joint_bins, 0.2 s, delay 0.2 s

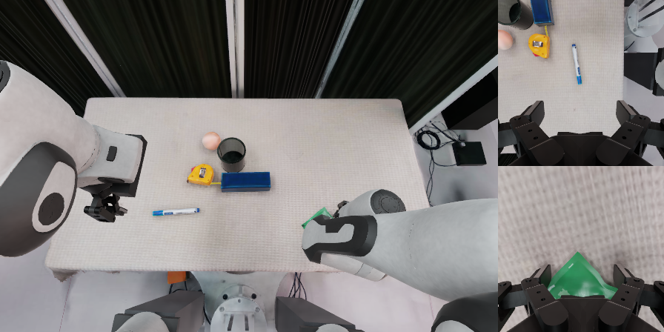R joints 5 11 -5 -166 15 177 42, 325 -272 11, -1 -1 -100, -98 20 0, 75. L joints -1 -41 0 -153 -1 113 45, 332 242 323, 1 -1 -100, -100 1 -1, 85. Camera 198 1 840, 36 0 -93, 6 -100 2

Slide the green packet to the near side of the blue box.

141 130 129 129 132 129 146 225 128 128 128 128 128 128 128 255
